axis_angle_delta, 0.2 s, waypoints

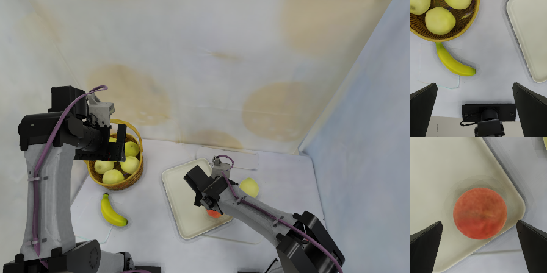R 241 -48 84, 49 -11 -87, -18 -98 2, 85. L 272 273 319, 49 0 -87, -1 -100 0, 87. Camera -60 -34 850, 62 4 -78, 5 -100 -1

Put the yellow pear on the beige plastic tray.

right position: 2.7 -2.3 2.9; rotation: 0.44 0.89 -0.13 3.8; gripper: 8.7
left position: 0.0 0.0 0.0; rotation: 0.11 -0.94 -0.34 0.1
